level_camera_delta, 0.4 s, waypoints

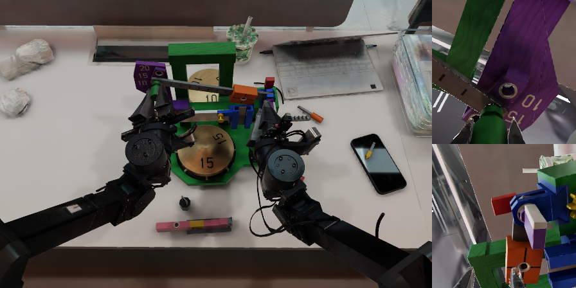R 104 624 423, -7 2 100, -27 96 -4, 27. L -116 597 443, -6 0 100, -87 49 -6, 24. Camera 862, 1 88 48, 100 -1 0

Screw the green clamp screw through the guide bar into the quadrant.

R500500500500500500499 L503500502498502538484
